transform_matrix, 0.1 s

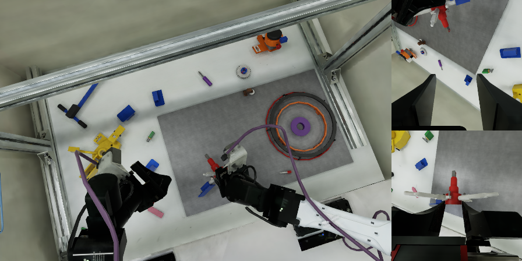R 226 -16 116, 59 34 -73, 23 -94 -24, 43. L 257 164 260, 47 -45 -76, -16 81 -57, 59. Camera 233 70 956, 18 -5 -98, -28 -96 0
right matrix: 0.770 0.234 0.594 0.226 0.027 -0.941 0.336 -0.016 0.638 -0.243 -0.731 0.116; gripper: 0.043
left matrix: -0.867 -0.158 0.472 0.257 -0.390 0.805 -0.447 0.164 -0.309 -0.572 -0.760 0.260; gripper: 0.059

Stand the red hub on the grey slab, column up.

right matrix: 0.660 0.434 0.614 0.234 0.072 -0.849 0.523 -0.006 0.748 -0.301 -0.591 0.151; gripper: 0.000
left matrix: -0.916 -0.273 0.293 0.247 -0.398 0.698 -0.595 0.139 -0.042 -0.662 -0.748 0.274; gripper: 0.058
